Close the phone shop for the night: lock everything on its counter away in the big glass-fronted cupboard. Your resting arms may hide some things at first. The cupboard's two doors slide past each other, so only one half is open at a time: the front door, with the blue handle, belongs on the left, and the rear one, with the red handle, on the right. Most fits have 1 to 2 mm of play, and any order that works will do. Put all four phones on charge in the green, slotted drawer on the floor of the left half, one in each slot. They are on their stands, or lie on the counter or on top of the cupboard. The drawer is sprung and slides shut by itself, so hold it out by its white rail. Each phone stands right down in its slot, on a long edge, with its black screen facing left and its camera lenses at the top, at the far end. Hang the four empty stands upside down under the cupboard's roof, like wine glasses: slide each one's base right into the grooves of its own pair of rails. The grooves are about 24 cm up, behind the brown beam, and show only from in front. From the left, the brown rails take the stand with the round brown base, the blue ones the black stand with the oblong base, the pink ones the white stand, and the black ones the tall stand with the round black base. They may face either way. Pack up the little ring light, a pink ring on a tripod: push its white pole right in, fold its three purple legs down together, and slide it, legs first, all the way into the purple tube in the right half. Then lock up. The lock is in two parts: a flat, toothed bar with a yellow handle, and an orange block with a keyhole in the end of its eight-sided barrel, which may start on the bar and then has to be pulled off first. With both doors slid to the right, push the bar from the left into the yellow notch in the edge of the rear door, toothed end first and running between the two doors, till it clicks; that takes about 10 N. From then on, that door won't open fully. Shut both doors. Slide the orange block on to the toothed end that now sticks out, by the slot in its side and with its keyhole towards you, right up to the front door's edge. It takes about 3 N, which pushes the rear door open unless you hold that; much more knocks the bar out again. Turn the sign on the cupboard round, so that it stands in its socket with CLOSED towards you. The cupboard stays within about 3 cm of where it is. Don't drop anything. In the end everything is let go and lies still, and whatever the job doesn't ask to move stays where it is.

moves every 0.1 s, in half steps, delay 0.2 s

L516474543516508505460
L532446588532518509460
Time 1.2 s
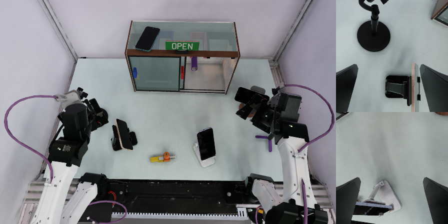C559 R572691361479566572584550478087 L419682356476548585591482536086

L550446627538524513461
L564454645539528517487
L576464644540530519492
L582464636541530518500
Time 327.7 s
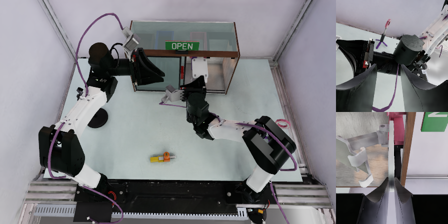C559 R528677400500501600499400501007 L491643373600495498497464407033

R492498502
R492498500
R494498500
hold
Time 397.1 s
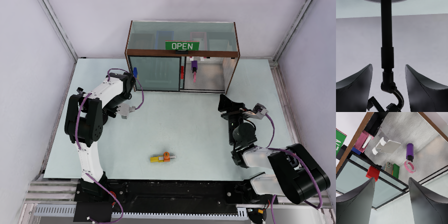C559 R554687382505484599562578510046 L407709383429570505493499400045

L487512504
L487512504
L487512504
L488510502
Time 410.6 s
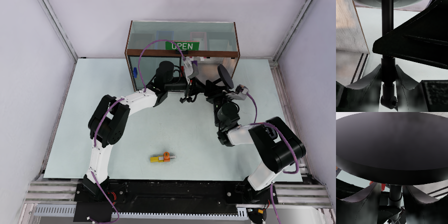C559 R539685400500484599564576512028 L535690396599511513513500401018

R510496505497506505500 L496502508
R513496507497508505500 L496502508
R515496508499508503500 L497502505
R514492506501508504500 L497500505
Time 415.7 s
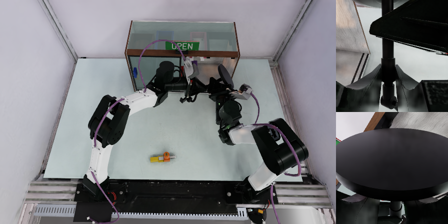C559 R543683402506483598561578509028 L535690396598511514514500401018

R496510499495496497500
R496510499496496499500
R496510499
R496510499
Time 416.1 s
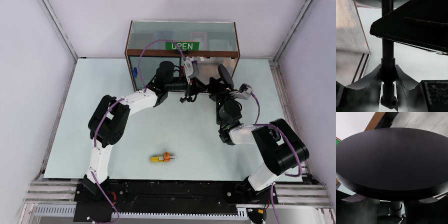C559 R543682401505484599562578510028 L535690396598511514514500401018

R497510499
R497508499
R497508499
R497508499
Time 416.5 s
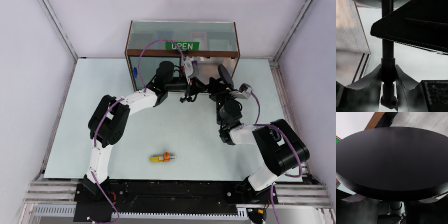C559 R543683401504484599562578510028 L535690396598511515515500401018

R497508499
R499508498
R500508500
R502508499
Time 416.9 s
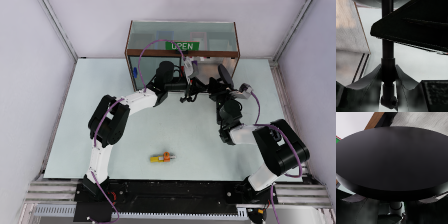C559 R543683401504484599561578510028 L535690396598511514514500401018

R502508499
R502508499
R502506499
R500506500
R502506499
R502506499
R502506499
R502506499
R502508499
R504510499
R502512499
R502512499
R502510499
R503510501
R503508501
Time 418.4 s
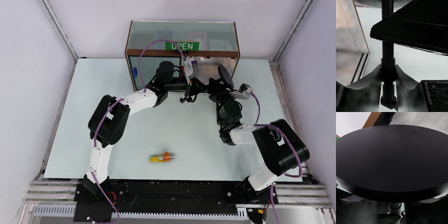C559 R543683401503485599561578510028 L535691396598511514514500401018

R503506501
R503506501
R503506501
hold
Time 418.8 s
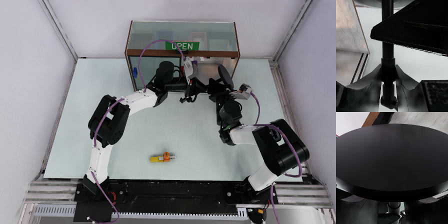C559 R543684401503485599561578510028 L535691396598511514514500401018

hold
hold
hold
hold
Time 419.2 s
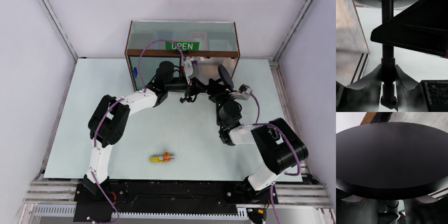C559 R543685401503485599561578510028 L535691396598511514514500401018

hold
hold
R502500499499502498472
R502500499499502498472
R502500499499502498483
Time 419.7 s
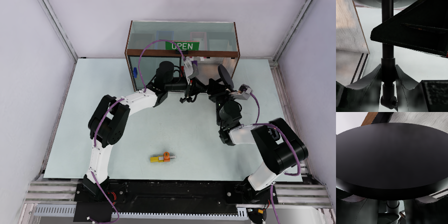C559 R543684401504485599561578510023 L535690396598511514514500401018

R500498500499500498486
R500498500500500500486
R500498500499500498486
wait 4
L500500500500500500528
L500500500500500500528
L500500500500500500526
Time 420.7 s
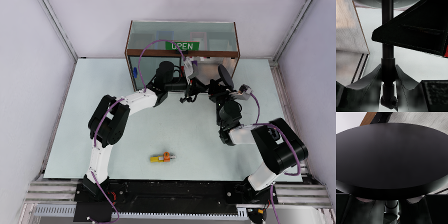C559 R543685401504485599561578509015 L535690396598511514514500401019

R500480500508500506490 L499510498
R500464500513500508490 L499514496493500504500
R500462500516500510490 L499516496493500504500
R500462500514500510490 L497516497493500504500
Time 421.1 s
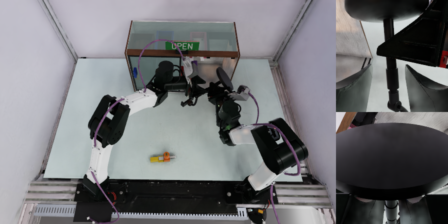C559 R543690401504492600565576504015 L535688396599508514514503401045

R498464501513500508490 L497514497493500504500
R498472501511500507490 L497514497495500504500
R498480501508500506490 L487508493
R498486501506500505490 L476502491500504500500
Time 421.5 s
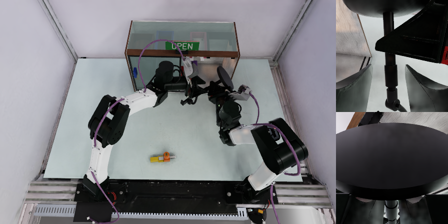C559 R543687401504488599564577507015 L535689396599509514514502401045

R498492501 L458496488
L445490484
R504498499502504479490 L434484485
R510496497505508456490 L436480484506504498500
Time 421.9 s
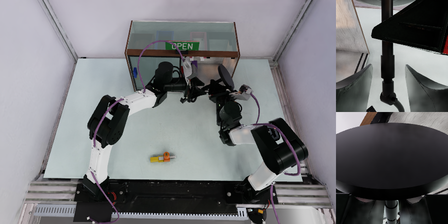C559 R543685401504485599562578509015 L533691395599511513513500401045

R517498493507512435490 L445488486504502499500
R520504490505516423490 L452498486503502501500
R523510486503518417490 L467504489
R524520482499520416490 L480506490
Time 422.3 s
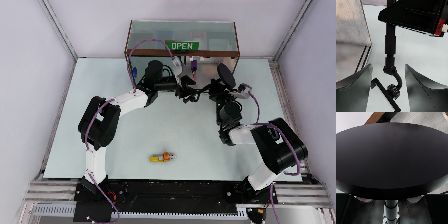C559 R545683401505481598574567509015 L524688395598510515515500401045

R524526482498518419490 L488506489
R522526483497518423490 L491506486
R521524487496516428490 L491506486
R518522490496514434490 L492506488
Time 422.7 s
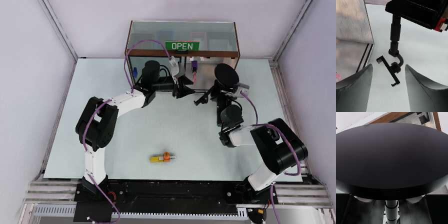C559 R548682399506476597592539504015 L522688395598510516516501401045

R511520501497508442490 L493504490
R503520510495504451490 L494500495
R500520527496500466490 L496498499
R497518543497498478490
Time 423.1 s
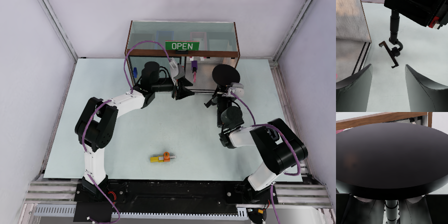C559 R550683399506476597599513497015 L521689394598511514514500401045

R500520552498498486490
R505522555496502489490
R501518537497500490490
R498510521500498492490
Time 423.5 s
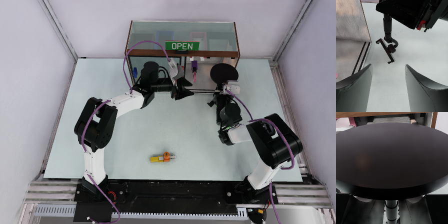C559 R551686404506477597600504495015 L521689394598511514514501401045

R495504512500496492490
R495500510500496494490
R497500509500496494490
R497502509500496494490
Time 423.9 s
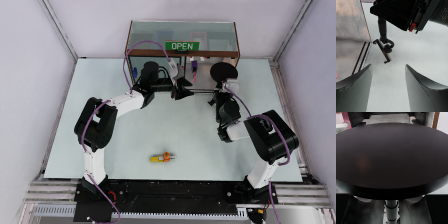C559 R551688406506478597600504494015 L521689394598511514514501401045

R497502509500498494490
R496504508
R497504503
hold
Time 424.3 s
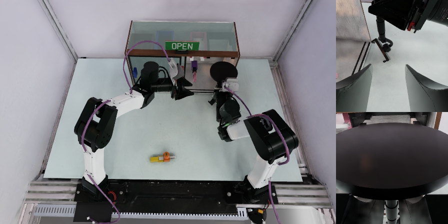C559 R551688407505478597600502495015 L521689394598511514514501401045

hold
hold
hold
R502496512
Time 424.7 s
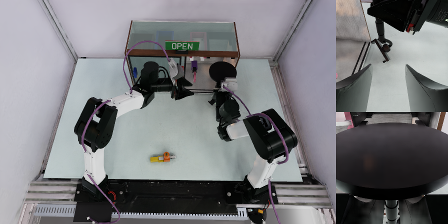C559 R551688407504478598600500496015 L521689394598511514514501401045

R502492527
R504492539
R504496541
R501508531
R498514526493498498490
R496514522493498498490
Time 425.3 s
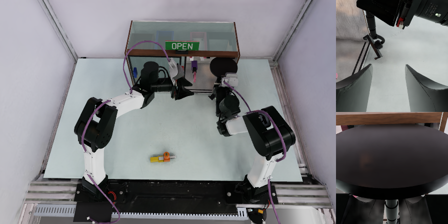C559 R552685412505475597600501495015 L521689394598511514514501401045

R497516524493498498490
R499516517493498498490
R499518517493498498490
R499520517492498500490
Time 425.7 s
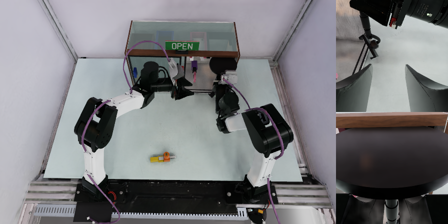C559 R551685416505475597600501495015 L521689394598511514514501401045

R500522519492498500490
R500522515492498500490
R499522509491500499490
R499520504492500500490
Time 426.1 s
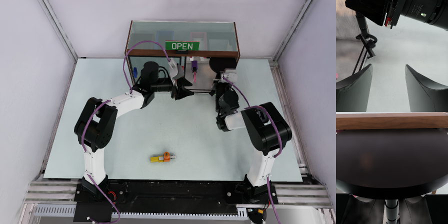C559 R551685418504474597600501496015 L521689394598511514514501401045

R497518505492500500490
R497516503492500500490
R497516503492500500490
R499516503492500500490
